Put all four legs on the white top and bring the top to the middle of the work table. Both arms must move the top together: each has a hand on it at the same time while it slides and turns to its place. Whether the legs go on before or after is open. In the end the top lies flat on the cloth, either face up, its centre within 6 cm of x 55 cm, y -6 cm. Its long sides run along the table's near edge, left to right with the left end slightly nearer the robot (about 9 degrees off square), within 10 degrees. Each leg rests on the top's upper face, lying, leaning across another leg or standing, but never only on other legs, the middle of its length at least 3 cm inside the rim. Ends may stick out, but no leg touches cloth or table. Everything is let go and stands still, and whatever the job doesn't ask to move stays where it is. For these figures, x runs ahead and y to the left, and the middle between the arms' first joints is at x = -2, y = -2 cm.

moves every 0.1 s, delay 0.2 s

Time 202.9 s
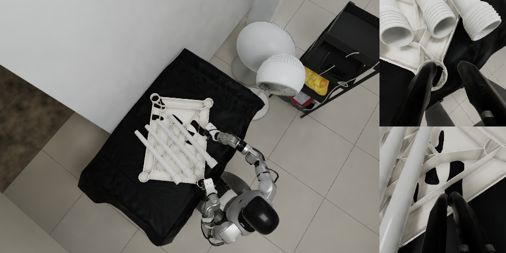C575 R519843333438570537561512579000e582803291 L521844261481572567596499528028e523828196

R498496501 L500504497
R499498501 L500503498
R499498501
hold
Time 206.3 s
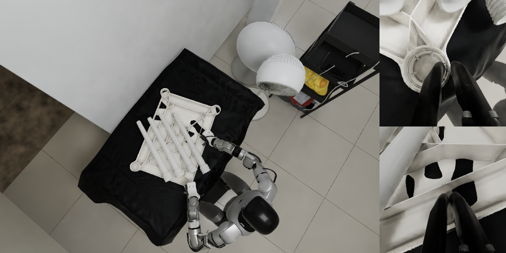C575 R516855329441567546567508573000e579811286 L501855254503580560598486513006e505811186

R524522490495509487500 L432485503503494514495
R524521490495509488500 L435484505504495514494
R523521490494508488500 L437484505503495514493
R521521488494507489500 L440485505503494513493
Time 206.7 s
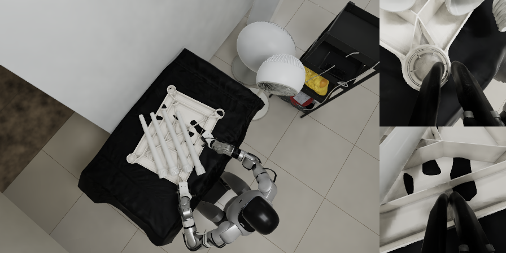C575 R517855327449570550574505568000e579812285 L490855255505580560599486510007e502807188

R519522486494505490500 L443485504502494512493
R517522486495503491500 L447485504502493512493
R516522485495502491500 L451485503502493512493
R515521488494502492500 L461487501502493511493
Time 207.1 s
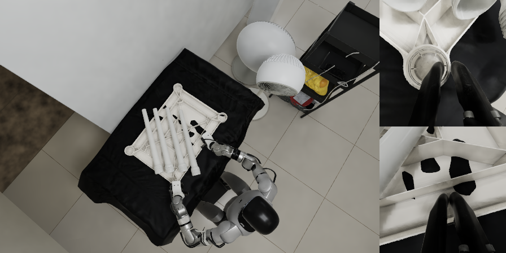C575 R517855325454572552577503564000e578813284 L481854256505579561599488509008e500805192

R515521490494501492500 L469490498502493511493
R500511504494500493500 L488498495502493511492
R487503518494499494500 L504505492501492511492
R490503515496499497500 L503504493500493508493
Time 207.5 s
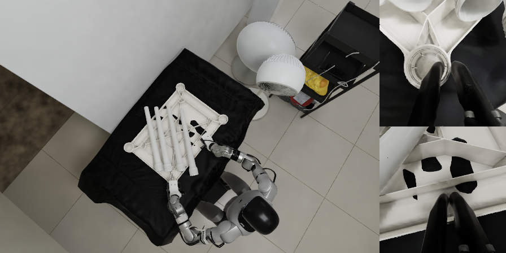C575 R517856324457574552578501563000e576812284 L478854257501577563599491509008e500805193

R495499509 L501503493497495502493
R495497502 L497505493496497499493
R492493501501499503500 L497505493496497499493
R492493501501499503500 L497505493497497499492
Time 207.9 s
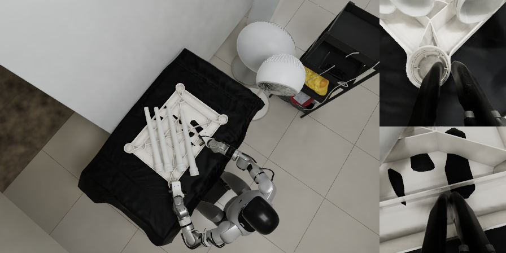C575 R517859328463579548578498563000e569807284 L478854257491576565599499514008e501807189

R490492500501499503500 L497504493497498499492
R492493500501499503500 L497504493497498499492
R495496500 L498504494497498500492
R498497500 L498503495
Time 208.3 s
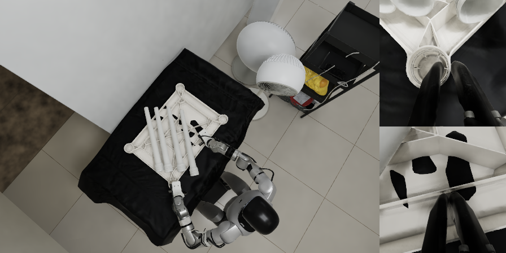C575 R516858328461578548578499563000e569806284 L478854257492576565599499514008e501807189

R498498500 L498503495
R498498500 L498503495
L497503495
L497503495
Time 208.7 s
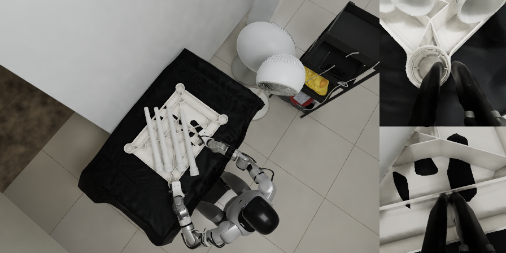C575 R516857328461578549577499563000e569806284 L479854257492576564599499515008e501807190

L498503496
L498503496
L498503496
L498503496
L498503496
R501499498 L499501498499499500514
R504500497 L500500500500500500510
R503497497 L501498500500501500518
R503495498 L500496501501501500511
R504485498 L499484500501500501507
